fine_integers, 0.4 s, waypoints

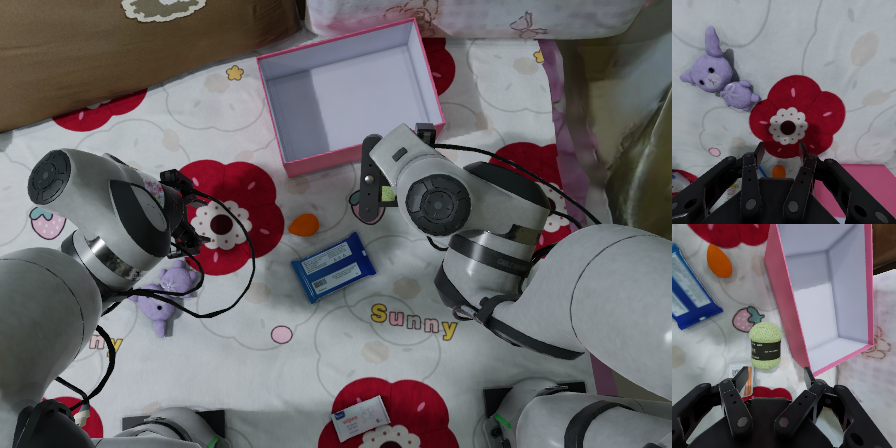R 420 -133 130, 41 -9 -91, 90 -11 42, 89. L 371 234 77, 4 -31 -95, 100 6 3, 60. Camera 113 26 1111, 22 -2 -97, -7 -100 0
42015,-13319,12970,20844,18245,3560,8921,37102,23389,7688,19807,20877,-2877,5957

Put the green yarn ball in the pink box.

42011,-13334,12964,20844,18249,3573,8923,38114,23177,8038,18843,21329,-3397,5980
